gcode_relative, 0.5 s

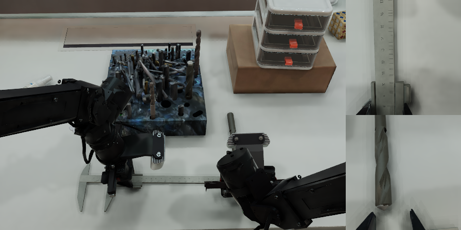R 330 -161 12, 76 -8 -64, -7 -100 5, 33. L 326 78 14, -2 -30 -95, -100 5 1, 29. Camera -124 13 718, 66 -4 -75, -5 -100 1

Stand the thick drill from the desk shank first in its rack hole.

T1 G91 G1 X16.2 Y0.6 Z-11.0 A0.3 B-0.6 C-0.1 S33.7
T2 G91 G1 X-1.0 Y-1.3 Z-0.2 A0.0 B0.0 C0.0 S18.4
